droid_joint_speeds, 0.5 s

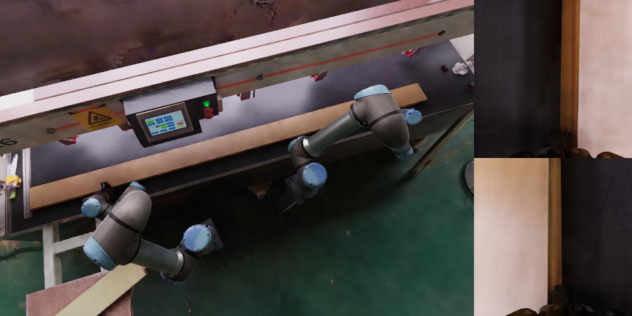R joints -10 -59 111 -160 -61 -170, 150 -971 6, 42 -35 -84, -85 17 -50, 0. L joints 120 -66 126 -176 -107 126, 463 637 5, 51 -5 -86, 85 -16 51, 0. Camera -119 172 1387, 29 -15 -94, -46 -89 0

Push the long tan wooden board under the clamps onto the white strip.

[0.21, 0.16, -0.13, -0.21, 0.12, 0.32, 1.00, -0.15, 0.23, -0.23, -0.22, -0.03, -0.20, 1.00]
